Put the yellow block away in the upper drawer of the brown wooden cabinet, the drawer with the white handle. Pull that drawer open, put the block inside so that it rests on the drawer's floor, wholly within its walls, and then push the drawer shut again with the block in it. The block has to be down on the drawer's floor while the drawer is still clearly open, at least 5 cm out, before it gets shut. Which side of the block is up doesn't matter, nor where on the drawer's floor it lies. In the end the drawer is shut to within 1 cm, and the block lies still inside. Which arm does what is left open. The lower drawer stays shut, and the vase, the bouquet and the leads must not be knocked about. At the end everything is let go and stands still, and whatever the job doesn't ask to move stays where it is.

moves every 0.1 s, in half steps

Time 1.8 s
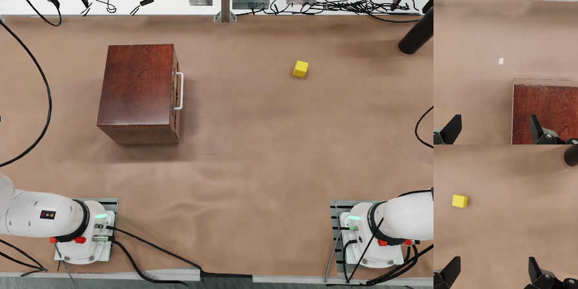C571 R641656409499600495599501488089e639593293 L385660421497599510600503505088e379595296

R488524506504488502500 L524510486500500504500
R476546512508476504500 L549520473500500508500
R472556511508472506500 L559524467502500510500
R464562509508470506500 L571524459504502512500
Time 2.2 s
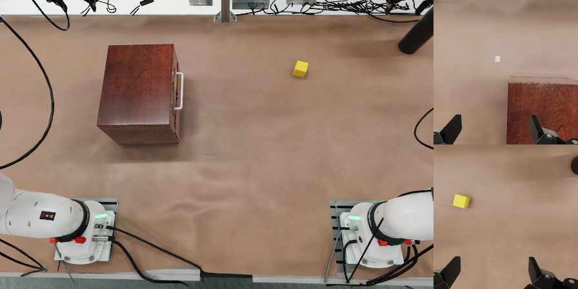C571 R640661411499600497600501498089e639593293 L391664419495600509600505504088e381595295

R460560507510468508500 L571522449504502514500
R458560509512466510500 L571518441506500516500
R464542503510474510500 L547510451506500512500
R466542501510474510500 L547510449506500512500
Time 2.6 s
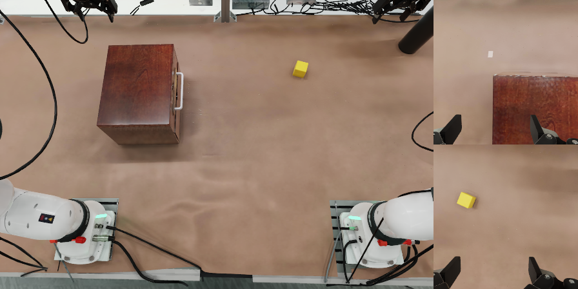C571 R635671413497600501599503513089e638593293 L403668414490599509599510503088e383594292

R464542501510472510500 L549512449506500514500
R458548505512468510500 L557518445506500516500
R464538501508476508500 L547512455506500512500
R462542501508474508500 L551514455506500512500
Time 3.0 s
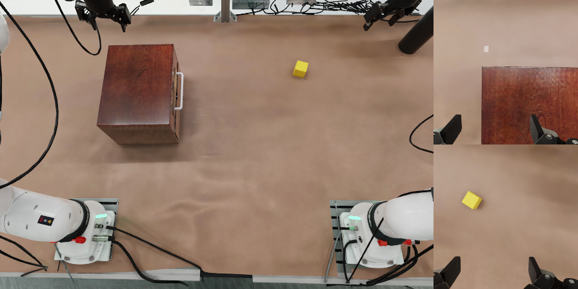C571 R632678414494600504596505526089e638593293 L412672408485598509599515503088e385593289

R462544505510472510500 L551514455506500514500
R458552509512468510500 L557516451506500514500
R466542507510476510500 L545510459506500512500
R466546507508476508500 L549510457506502512500
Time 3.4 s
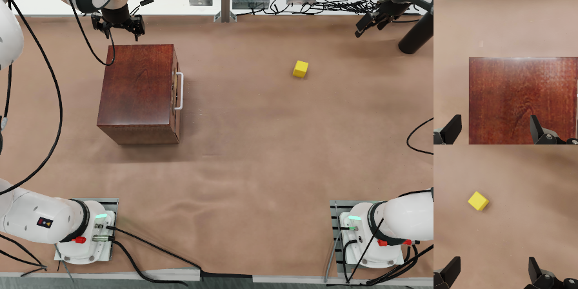C571 R627685415490599507592506539089e637593294 L422676402480598510598520503088e387593288

R464548511510472510500 L551512457506502514500
R458556515512468510500 L559516453508500514500
R466544511508476508500 L545510461506500512500
R466548511508476508500 L549512461506500514500
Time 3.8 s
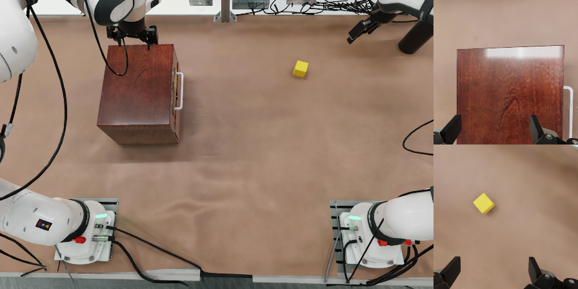C571 R623693417487599509585507552089e637594296 L431679397476596511597524503088e390593287

R464548513510472510500 L551516463506500514500
R460554515512468510500 L559520459504500516500
R468542511510476508500 L547518467504500514500
R468546511508476508500 L551524469502500514500
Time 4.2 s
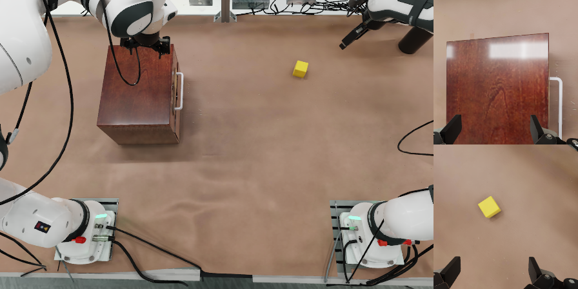C571 R619700418483598510577507563089e636596299 L440682391471595513596529502088e392593287

R466548513510474508500 L553528469502500514500
R462554517512470510500 L561532467502500516500
R470542513510476508500 L549524475504500514500
R470546513508476508500 L552526477504500516500
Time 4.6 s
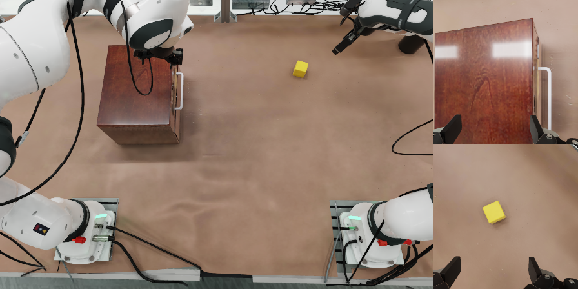C571 R615708420479597511567506574089e635598303 L448688385467593513594533502088e396595289

R470548515510474510500 L556528477504500516500
R466552517512470510500 L565532475504500516500
R476542516510476508500 L552524483504500514500
R474546513508476508500 L554530483504500514500
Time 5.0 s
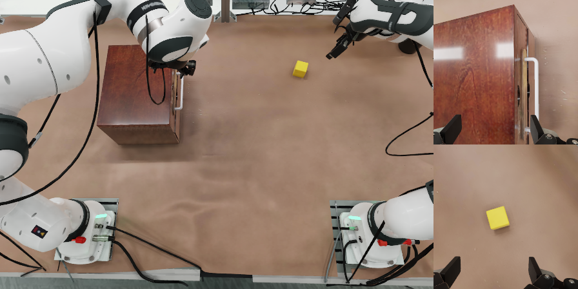C571 R611715421475596512557505582089e635600307 L457693380462591514592539501088e400597291

R472548515510474510500 L554536483504500514500
R468548519510472510500 L558540481504498516500
R474540519510478508500 L550532485504498514500
R476536519508480508500 L546530489504500512500
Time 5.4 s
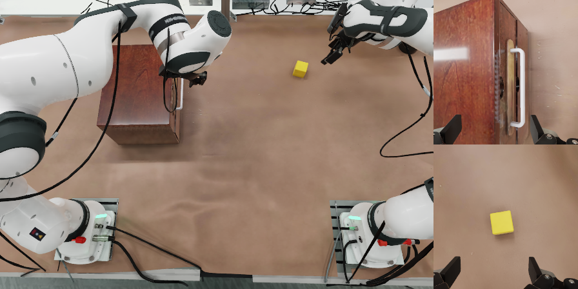C571 R607723422471595511545503589089e635603311 L464700375457589515590543501088e405601295

R476528521508482508500 L538524495504500512500
R478522524508484510500 L532520497504500510500
R480518524508486508500 L528514499504498510500
R482514524506488508500 L524510498504498508500
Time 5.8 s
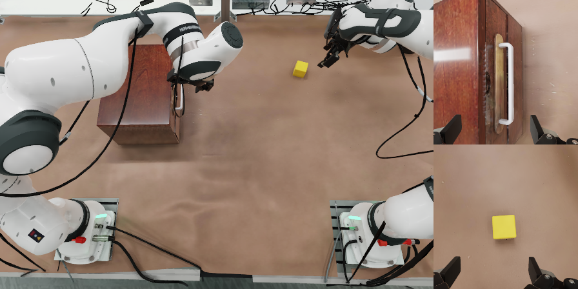C571 R605727422469594511537502593089e635605314 L469705373454588515589546501088e410604297

R484510524506490508500 L520506500504498508500
R484508524506492508500 L518504500504500508500
R486506522506492508500 L518504502504500508500
R486508522506494508500 L518504500504500508500
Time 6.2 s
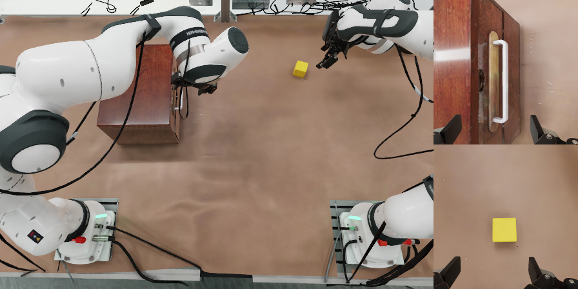C571 R604730423467594510533501594089e635606315 L471707372453587515588548501088e412606298

R486508520504494508500 L518504500504500508500
R488504520504496506500 L514500502504500506500
R490500520504498506500 L510496504504500506500
R492496520504498506500 L506494506
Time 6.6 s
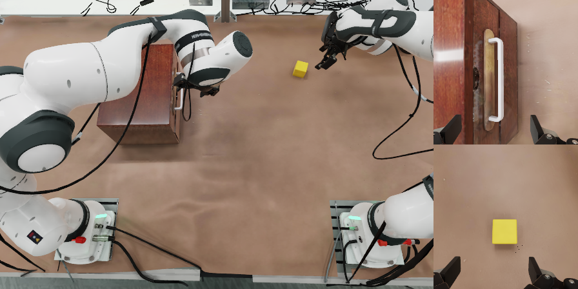C571 R603731423467594510531501595089e636607316 L473708372452586515587549501088e413607299

R492494518504500506500 L504490508
R494494518504500506500 L502490508
R494494516504500506500 L502490508
R494496514 L504494504
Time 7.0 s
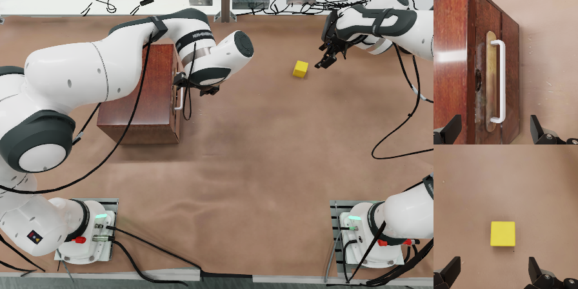C571 R602730424465593511531500595089e636607317 L473707372451586516587550501088e414607299

R496498510 L504498502
R498500506
hold
hold
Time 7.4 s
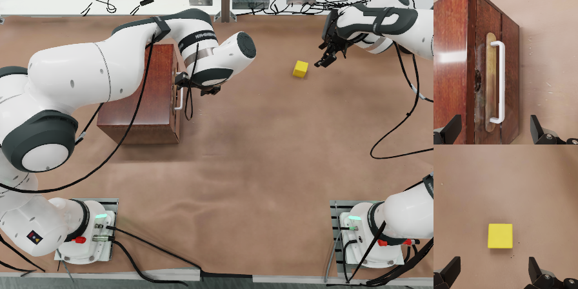C571 R602730426464593512531500595089e636608317 L473707372450585516586551502088e414608300

hold
hold
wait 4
R494518502 L494508504500500498460
R486536506 L488518508500500498460
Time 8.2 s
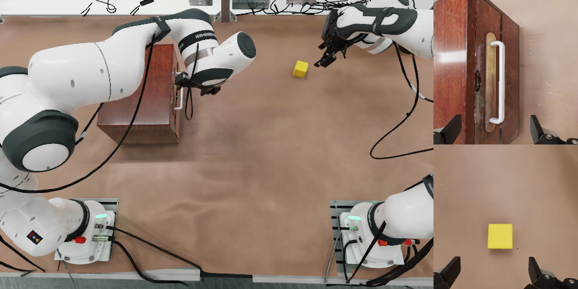C571 R602731426464593512531500595089e636608318 L473707373450585516586551502080e414608300

R480554510 L480538514500500498460
R476566512 L472556517500500498460
R474566515 L470568519500500498468
R474564517 L470572519500500498475
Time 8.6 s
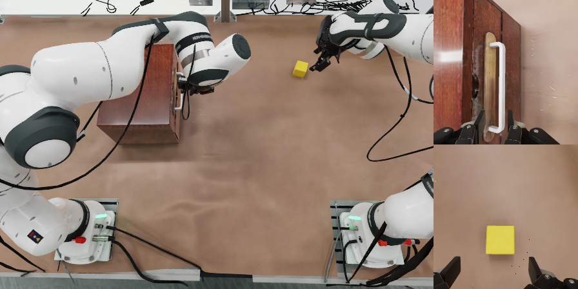C571 R599739426464593512531500595089e636612322 L470713375450585516586551502028e414609302

R474558517 L476560516500500498490
R474552515 L480548514
R476548516 L484538510
R476544514 L484534508
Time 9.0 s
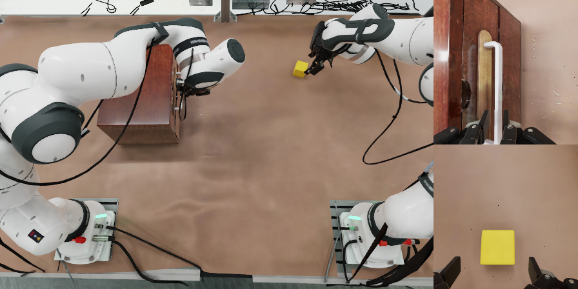C571 R596747428464593512531500595089e635617326 L467720377449585515586551502023e414610304

R478540512 L484532506
R480536512 L484532504
R482532510 L486528504
R486522508 L488522502
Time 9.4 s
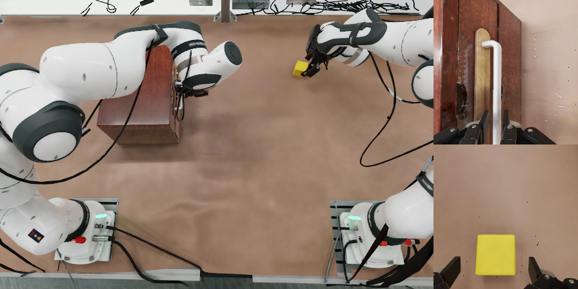C571 R594752428464593511531500595089e634621329 L465723378449585515586551502023e414611304

R486518508 L490520502
R488516508 L492518502
R486518508 L492520504
R486520506 L490520504
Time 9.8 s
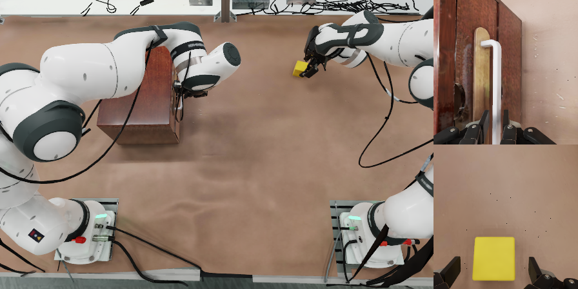C571 R594754429464593512531500595089e634622330 L464724378449585515586551502023e414611305

R486520506 L492520504
R488516506 L492518502
R490510504 L494514500
R492504504 L496512500
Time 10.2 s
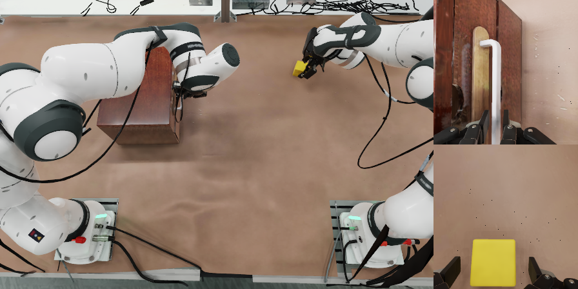C571 R593756429464593512531500595089e633624331 L464725378449585515586551502023e414611305

R494502504 L496510500
R494502504500500498460 L496510500
R494502502500500498460 L496508500
R494504502500500498460 L494504500
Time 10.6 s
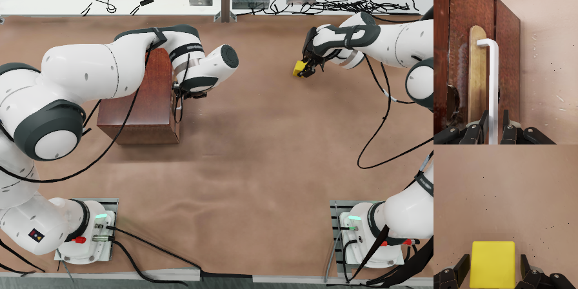C571 R592756429464592512531500595062e633624331 L464727378450585516586550502023e414611305

R498504500500500498460 L496498500
R502504502500500498460 L498494500
R504504500498502498460 L498492498
R506504500498502498460 L500492498
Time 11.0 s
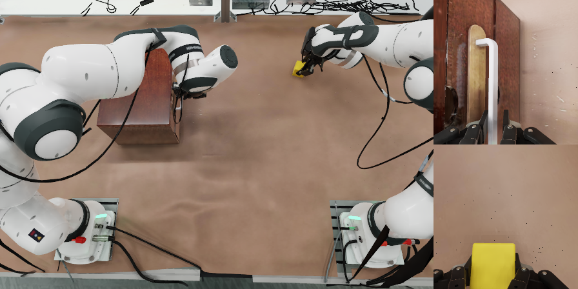C571 R591756430464593512530500595051e632624331 L463727378450585516587550502023e414611305

R504504500498502500460 L498492498
R504504498 L498494498
R504504498 L498496498
R504504498
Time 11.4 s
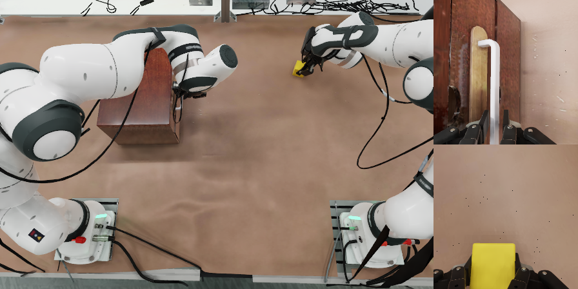C571 R592756430465593512531500595051e632624331 L463726378450585516587550502023e413611305

R502504498
R502504498 L500500498500500500477
R502504498 L500502500500500500477
R502504496 L502500500500500500477
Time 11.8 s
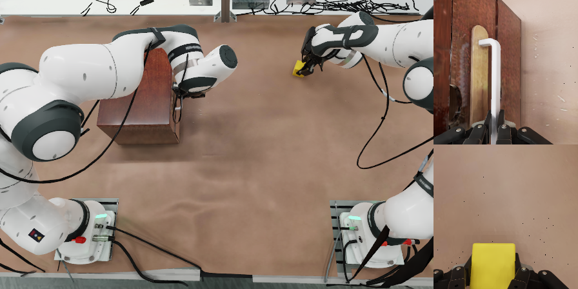C571 R592756430464593512531500595051e632624331 L463726378450585516587550502012e413610305

R502504496 L502500500500500500488
R502504496 L502500500500500500488
R502504496 L502500500500500500488
R502504496
R502504496
R502504496
R502504496
R502504496
R502504496
R502504496
R502504496
R502504496
R502504496
R502504496
R502504496
R502504496
R502504496
R502504496
R502504496
R502504496
R500474496 L512500500
R500444496 L522498500
R498430496 L526498501
R484406490 L544498501
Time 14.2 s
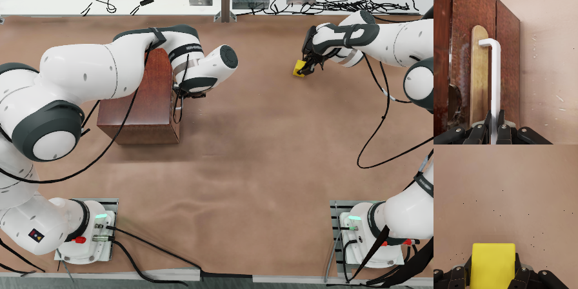C571 R592754430464593511532501595051e632623330 L464726378451585516587550502012e414611305

R470384483502496500490 L556498501
R459370475502494498490 L566498501
R465392473502494498490 L552500501
R451406461502492496490 L556500501
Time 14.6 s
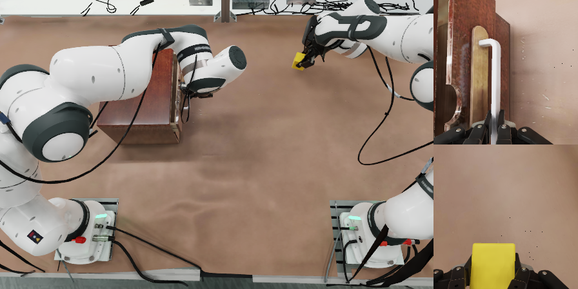C571 R587742431462592511531502595051e631618326 L471726378451586518587549501012e417614305

R443420451502492494490 L558500501
R433424443502490494490 L566502501
R447436447502492494490 L554502501
R445432445502490494490 L558502503
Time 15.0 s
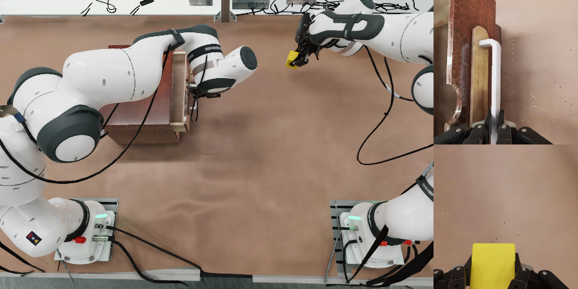C571 R578736427461592509528502596051e629615323 L479726378451585518587549501012e421618306

R443430443502490492490 L560504503
R435426441502490492490 L566504503
R449436449502492494490 L552504503
R445434447502492494490 L550506503496496502490
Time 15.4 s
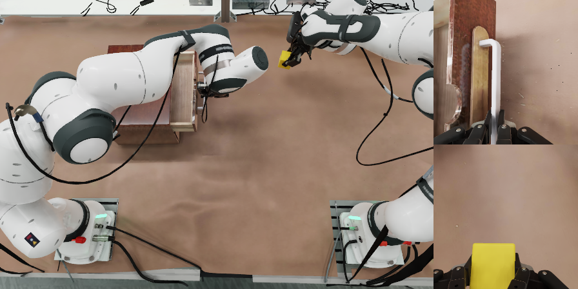C571 R568730423461592508524502597051e626612320 L486725378451585519587549501012e426623307

R445434445502490494490 L548506503496496502490
R441432443504490494490 L546506503496496502490
R451438449504492494490 L538508503496496502490
R457440449504492492490 L530508503496496502490
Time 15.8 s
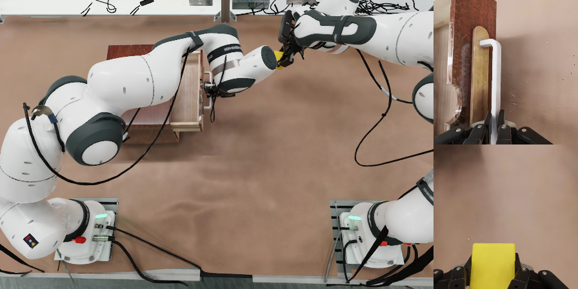C571 R559726419461592506521502598051e624610318 L492725379451585519587550502012e429627308

R467444453504492492490 L522508502494498502490
R471448455504494492490 L516508502494498502490
R475450459504494494490 L512510502494498502490
R481454462504494494490 L510510502494498502490
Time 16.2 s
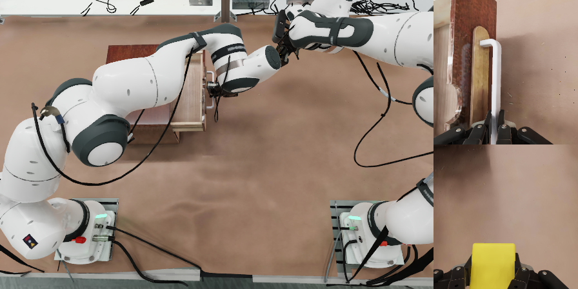C571 R553722416461592506519502598051e622609316 L494725379451585518587550503012e431630308

R485456464504494494490 L508510500
R489458466504496494490 L508510500
R489458468504496494490 L506510500
R489458468504496494490 L506510500
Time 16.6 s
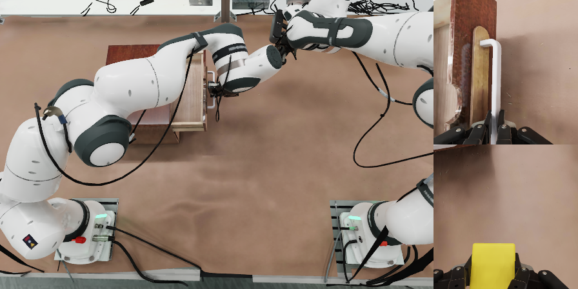C571 R551721415460592505518502598051e622608315 L495725379451585518587550503012e432631308

R489458468504496494490 L506510500
R493460470504496494490 L506510500
R499464472504496492490 L506510500
R503466474504498492490 L504510500
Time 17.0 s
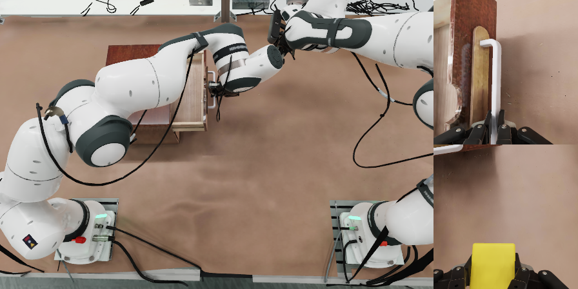C571 R549720414461592505517502599051e621608314 L495725379451585518587550503012e432631308

R504466476504498494490 L504510500
R504466478504498494490 L502510498
R504466478504498494490 L502510498
R502468478504498494490 L500510498
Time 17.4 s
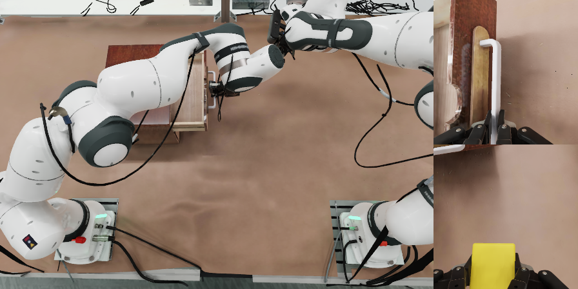C571 R549719413462592505517501599051e622607313 L495725379450585518586550503012e433633308

R502474482 L500508498
R502482488 L500508498
R502492496 L502506498
L500506498
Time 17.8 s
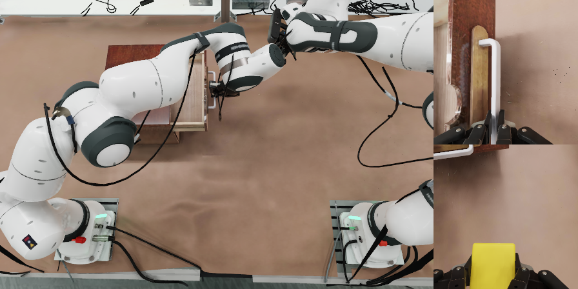C571 R550715410464593506516500599051e622604310 L495726379450585516586551502012e433634309

R500508506 L500504498
R500508508 L500504498
R500506510 L500504500
R498506510 L502504500
R498506510 L502504500
R498506510
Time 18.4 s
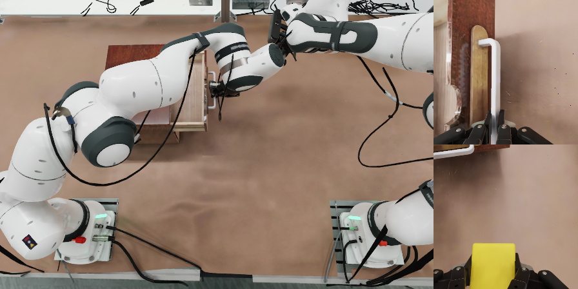C571 R550715410464593506516500599051e622604310 L495726379450585516586551502012e433634309

R498504510
R498502512
R498500512
R498498510
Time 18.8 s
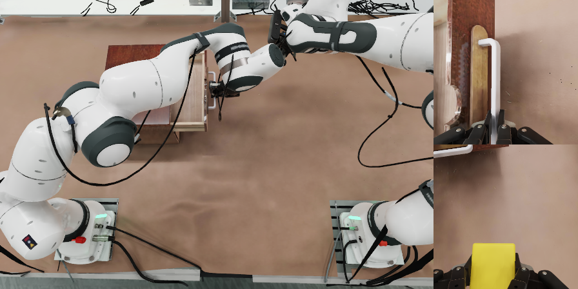C571 R550716410464593506516500599051e622604310 L495726379450585516586551502012e433634309

R496498508
R498498504
hold
hold
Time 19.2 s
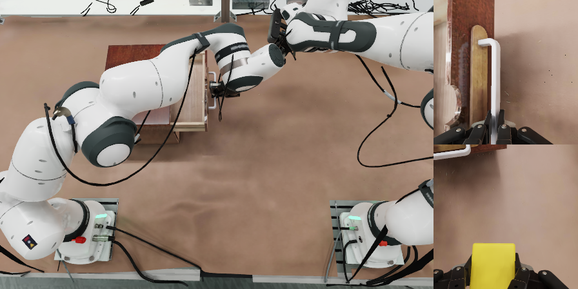C571 R550716411464593506517500599051e622605311 L496726379450585516586550502012e433634309

hold
hold
R496498496 L498500500502500500514
R492496494 L498500500502500500513
R488494492 L508480496502500500513
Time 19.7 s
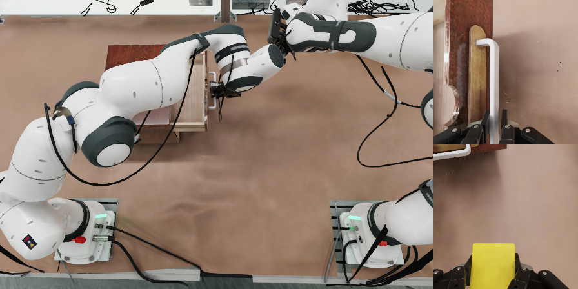C571 R550716411464593506516500599051e622605311 L496727379451586516587550501022e433634309

R488494492 L506478496500498500506
R488494494 L502474496
R490494494 L500474498
R492496494 L498476498
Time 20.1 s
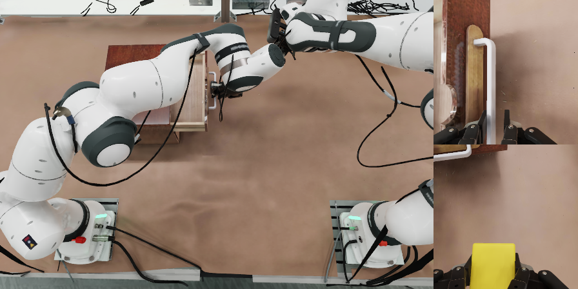C571 R549715411463593506516499599051e622605311 L497727379452586516587549501025e433634309

R492496494 L496476498
R492496492 L496478498
R492496492 L494478496
R494498494 L496482496
R498498496 L496488498
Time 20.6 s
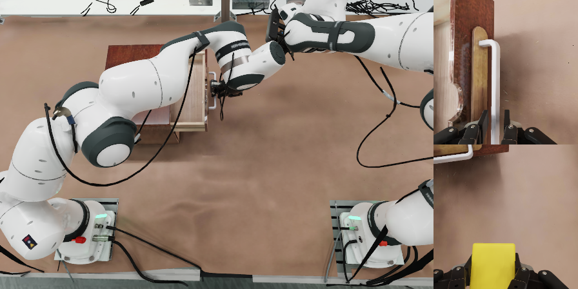C571 R548715410463593506516500599051e622605310 L497724379451586515587549502025e433634309

L498494498
R504498500
R504498500
R504498500
R504498498 L496500502
R504498498 L496500502
R504498498 L496500502
R504498498 L496500502
R504498498 L496500502
R504498498 L496500502
R504498498 L496500502
R504498498 L508480498502502494500
R504498498 L520460494502502484500
